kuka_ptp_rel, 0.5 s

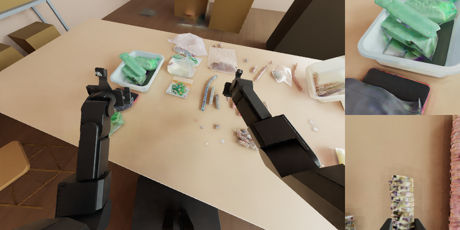R joints -28 20 21 -70 -26 -28 62, 663 -307 43, 48 -14 -87, -29 -96 -1, 16. L joints 1 -10 2 114 3 1 -51, 561 265 196, 91 8 -41, 4 -99 -12, 99. Torso joints 60. Base. Camera 218 25 562, 50 0 -86, -1 -100 0

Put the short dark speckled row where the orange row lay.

R: PTP_REL {A1 -0.36, A2 -0.74, A3 0.00, A4 2.02, A5 0.00, A6 0.20, A7 -1.86}
R: GRIP(8.3)
